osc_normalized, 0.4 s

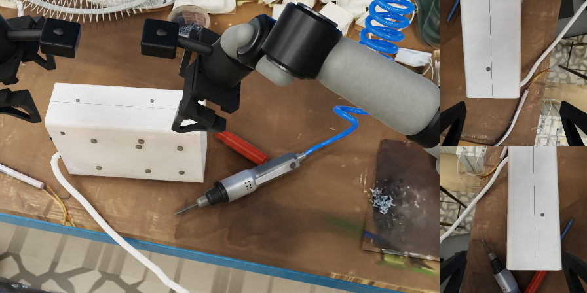R 464 116 243, 12 56 -82, 98 -19 1, 89. L 502 313 242, -6 -29 -96, -98 18 0, 89. Camera 24 117 862, 50 -6 -86, -12 -99 0

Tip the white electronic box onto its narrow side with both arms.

done
